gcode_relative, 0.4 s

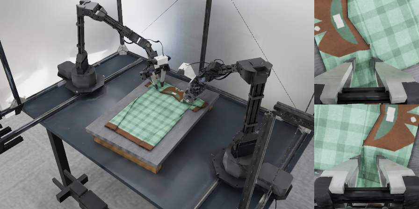R 150 -94 108, -11 48 -87, 97 23 0, 25. L 153 74 111, -15 -47 -87, -95 32 -1, 26. Camera -827 -729 989, 60 50 -62, 64 -77 0

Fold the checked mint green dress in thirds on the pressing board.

T1 G91 G1 X0.2 Y0.4 Z-2.5 A0.0 B0.0 C0.0 S25.5
T2 G91 G1 X-0.5 Y-0.4 Z-3.3 A0.0 B0.0 C0.0 S26.2
